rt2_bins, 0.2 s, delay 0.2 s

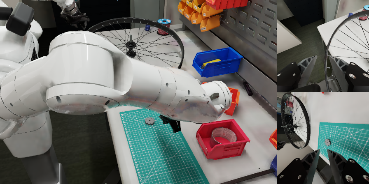R 430 -83 96, -12 69 -71, 12 -70 -70, 22. L 203 582 170, 21 54 -82, 89 -44 -7, 36. Camera 215 -670 653, 19 78 -60, 97 -24 0

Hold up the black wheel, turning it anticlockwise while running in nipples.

1 128 128 128 128 128 128 184 128 128 128 128 128 128 139
